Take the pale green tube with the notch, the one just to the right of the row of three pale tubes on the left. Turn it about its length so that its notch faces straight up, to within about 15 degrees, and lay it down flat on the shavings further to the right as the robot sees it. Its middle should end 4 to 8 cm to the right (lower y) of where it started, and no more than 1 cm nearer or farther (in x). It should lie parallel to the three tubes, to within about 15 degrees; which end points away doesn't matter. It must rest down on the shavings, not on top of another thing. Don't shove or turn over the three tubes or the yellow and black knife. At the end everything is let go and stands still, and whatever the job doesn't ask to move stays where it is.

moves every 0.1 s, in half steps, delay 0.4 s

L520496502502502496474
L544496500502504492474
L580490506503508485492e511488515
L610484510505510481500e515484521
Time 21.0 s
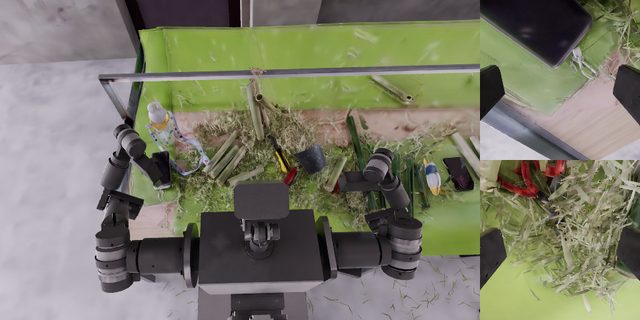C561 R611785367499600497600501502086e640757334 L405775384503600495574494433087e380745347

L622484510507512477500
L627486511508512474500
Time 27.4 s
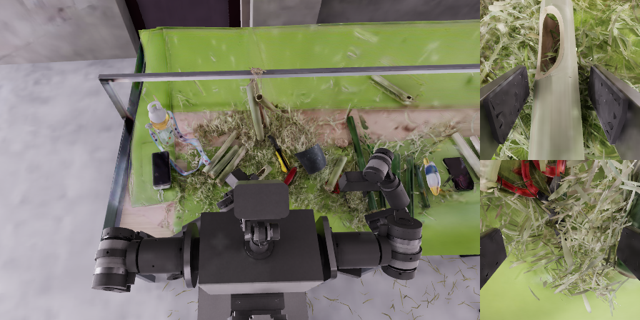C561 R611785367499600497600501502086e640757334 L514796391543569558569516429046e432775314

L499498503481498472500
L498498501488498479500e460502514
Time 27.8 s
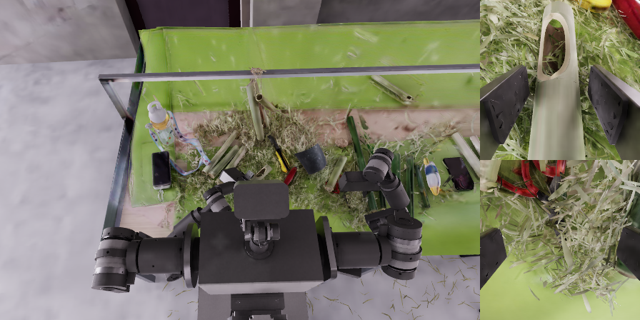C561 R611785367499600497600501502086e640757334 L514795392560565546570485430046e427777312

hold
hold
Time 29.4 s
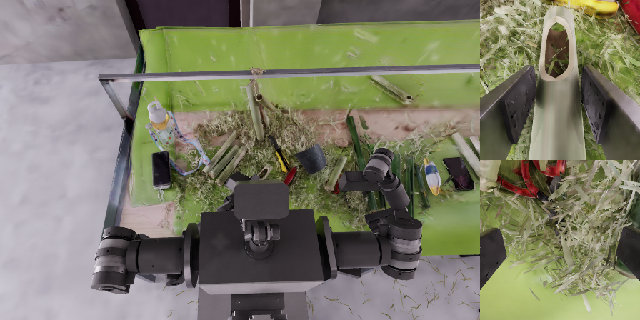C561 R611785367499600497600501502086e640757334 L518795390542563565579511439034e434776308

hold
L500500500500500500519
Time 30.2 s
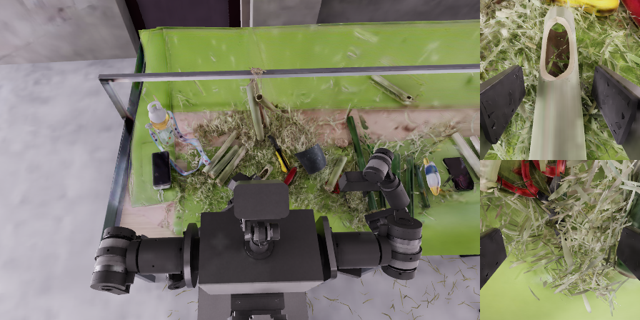C561 R611785367499600497600501502086e640757334 L518794390540563566578514439052e437776306

L480434493462500502500
L478448499475500501500
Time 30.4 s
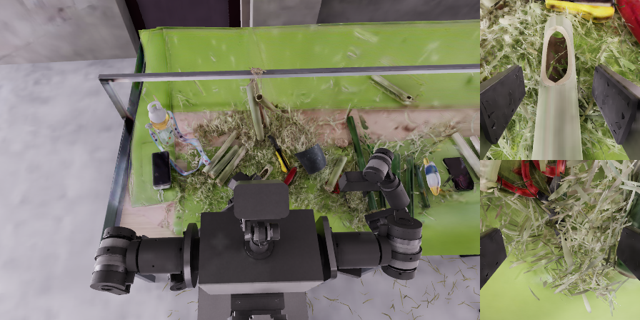C561 R611785367499600497600501502086e640757334 L518790389540567562579510439052e439774311

L482464501491500501500
L490484499
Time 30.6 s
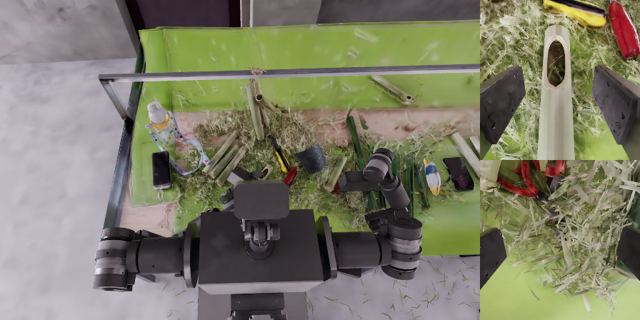C561 R611785367499600497600501502086e640757334 L517783388541576551579499439052e441768324

L497496499
Le493496509
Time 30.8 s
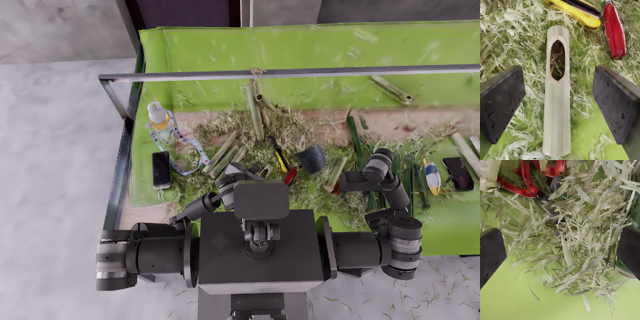C561 R611785367499600497600501502086e640757334 L515776388541581543579492439052e440762335

Le495496507
hold
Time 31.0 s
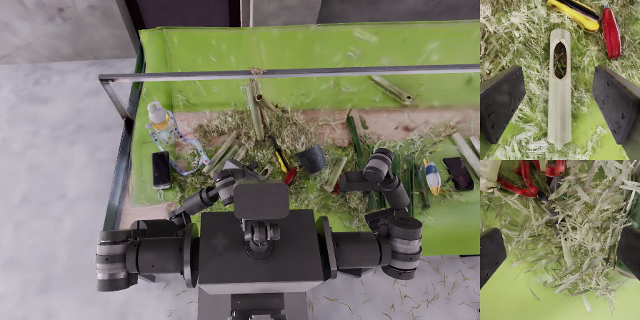C561 R611785367499600497600501502086e640757334 L514775388540581542579492440052e440761337

hold
hold
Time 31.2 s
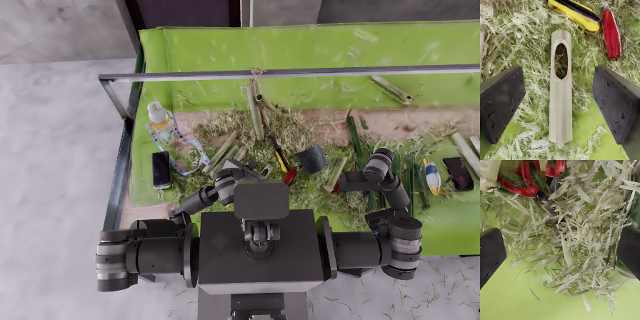C561 R611785367499600497600501502086e640757334 L513775388540581542580492440052e439760338

hold
hold
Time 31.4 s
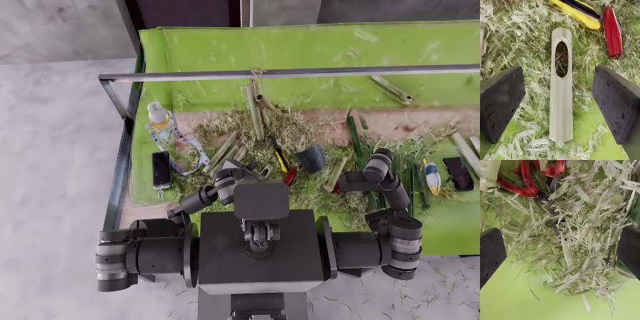C561 R611785367499600497600501502086e640757334 L513775388540581542579492440052e439760338

hold
hold
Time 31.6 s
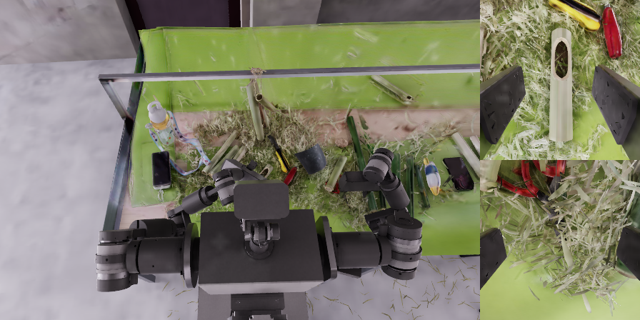C561 R611785367499600497600501502086e640757334 L513775388540581542579492440052e439760338

hold
hold
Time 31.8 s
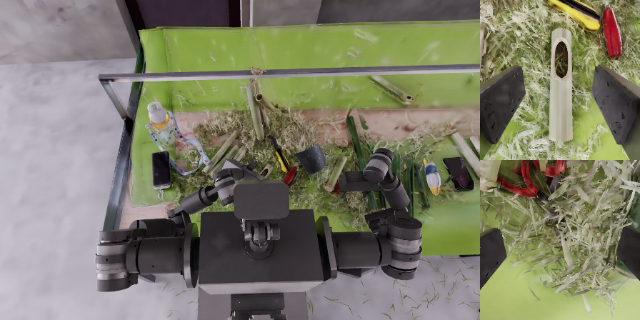C561 R611785367499600497600501502086e640757334 L513775388540581542579492440052e439760338

hold
hold
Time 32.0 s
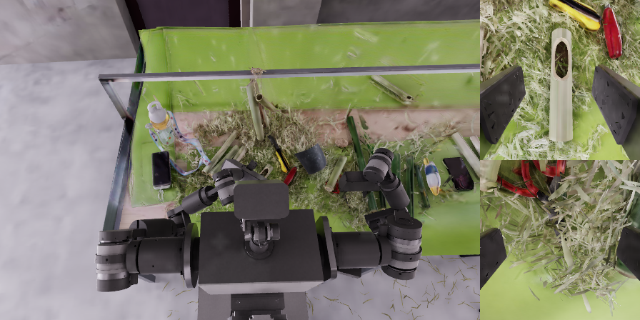C561 R611785367499600497600501502086e640757334 L513775388540581542579492440052e439760338

hold
hold
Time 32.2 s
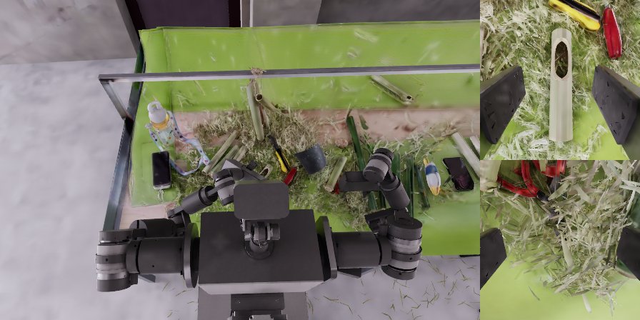C561 R611785367499600497600501502086e640757334 L513775388540581542579492440052e439760338

hold
hold
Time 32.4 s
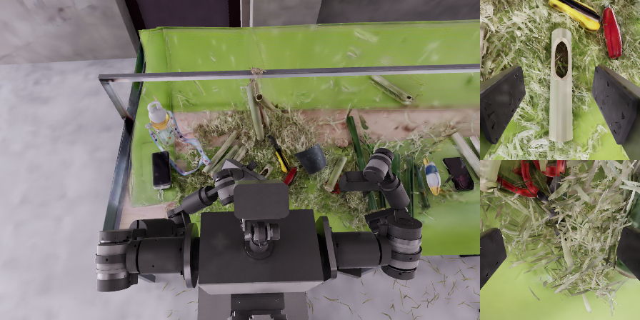C561 R611785367499600497600501502086e640757334 L513775388540581542579492440052e439760338

done
